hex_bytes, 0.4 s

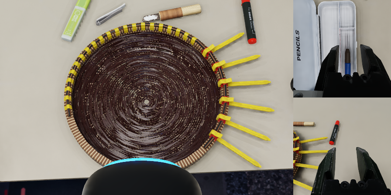R 286 715 352, -23 36 91, 97 1 24, 31. L -366 774 259, 2 83 56, 100 0 -2, 32. Camera 864, -1 93 36, 100 1 0

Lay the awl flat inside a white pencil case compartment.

done
